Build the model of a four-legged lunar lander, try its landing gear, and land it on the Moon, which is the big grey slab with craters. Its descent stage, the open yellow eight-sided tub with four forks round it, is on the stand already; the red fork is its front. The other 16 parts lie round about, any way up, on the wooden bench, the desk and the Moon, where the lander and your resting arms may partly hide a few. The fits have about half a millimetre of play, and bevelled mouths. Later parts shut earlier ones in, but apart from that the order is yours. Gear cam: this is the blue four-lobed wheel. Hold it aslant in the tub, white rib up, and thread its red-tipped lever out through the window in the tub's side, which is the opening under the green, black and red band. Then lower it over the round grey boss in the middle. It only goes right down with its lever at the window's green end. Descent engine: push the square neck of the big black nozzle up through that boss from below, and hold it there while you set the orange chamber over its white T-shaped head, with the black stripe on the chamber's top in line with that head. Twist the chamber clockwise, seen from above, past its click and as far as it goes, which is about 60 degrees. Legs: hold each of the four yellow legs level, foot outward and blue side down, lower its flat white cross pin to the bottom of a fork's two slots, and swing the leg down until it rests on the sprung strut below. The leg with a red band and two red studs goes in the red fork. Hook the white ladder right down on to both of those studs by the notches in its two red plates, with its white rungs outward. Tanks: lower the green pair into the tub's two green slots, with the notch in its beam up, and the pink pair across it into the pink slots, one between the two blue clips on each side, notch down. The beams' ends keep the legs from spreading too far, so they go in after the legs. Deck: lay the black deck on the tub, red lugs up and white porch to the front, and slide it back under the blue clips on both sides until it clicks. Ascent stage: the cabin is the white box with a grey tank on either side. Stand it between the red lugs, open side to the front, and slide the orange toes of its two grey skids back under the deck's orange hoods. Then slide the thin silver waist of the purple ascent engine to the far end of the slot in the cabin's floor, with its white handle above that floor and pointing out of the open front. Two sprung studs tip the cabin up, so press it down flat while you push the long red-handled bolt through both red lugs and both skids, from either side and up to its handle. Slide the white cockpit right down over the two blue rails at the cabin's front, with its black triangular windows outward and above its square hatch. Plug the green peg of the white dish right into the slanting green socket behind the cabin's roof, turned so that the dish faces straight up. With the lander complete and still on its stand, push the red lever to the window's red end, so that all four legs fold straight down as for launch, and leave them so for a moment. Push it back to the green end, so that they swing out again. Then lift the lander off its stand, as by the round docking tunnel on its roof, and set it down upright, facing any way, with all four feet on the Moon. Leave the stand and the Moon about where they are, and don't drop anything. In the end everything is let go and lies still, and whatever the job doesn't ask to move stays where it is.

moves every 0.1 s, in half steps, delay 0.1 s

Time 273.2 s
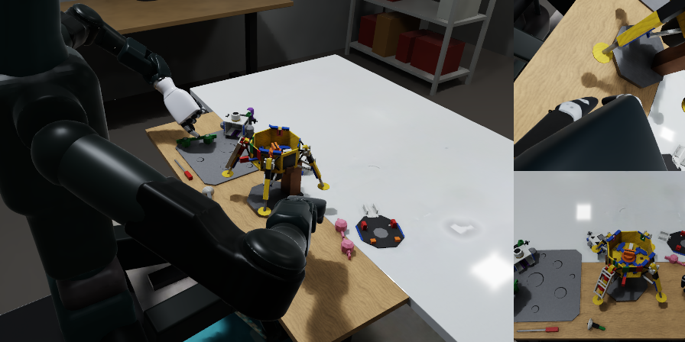C536 R519663428473580553552466578004e503601335 L453671543539592510536495407048e380586547

R500500500500500500505 L520494501519514493500
R500500500500500500505 L516498497510510495500
R500500500500500500505 L514504497506506496500
R500500500500500500505 L514508497506506496500
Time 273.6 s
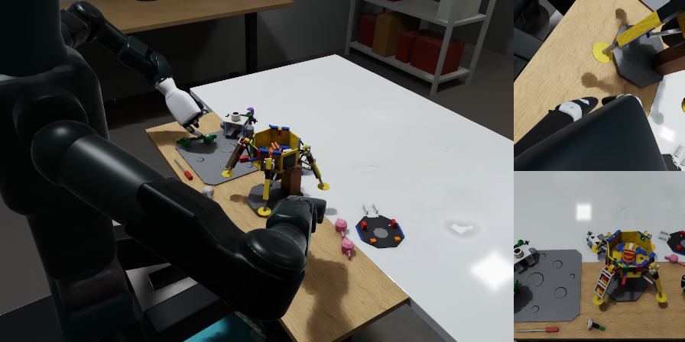C536 R519663428473580553552466578004e503601335 L456671545544588518528505404048e382585547

R500500500500500500505 L514508497506506496500
R500500500500500500505 L510506497
R500500500500500500505 L506504496
R500500500500500500505 L502502496
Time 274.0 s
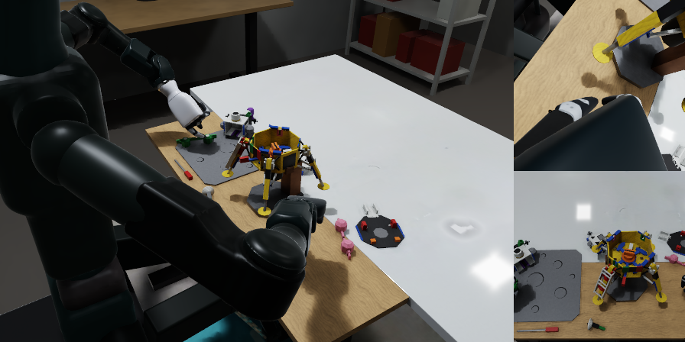C536 R519663428473580553552466578004e503601335 L458672544546587519526508404048e383586547

R500500500500500500505
R500500500500500500505
R500500500500500500505
R500500500500500500505
R500500500500500500505 L504506498
R500500500500500500505 L506512500
R500500500500500500505 L506514500
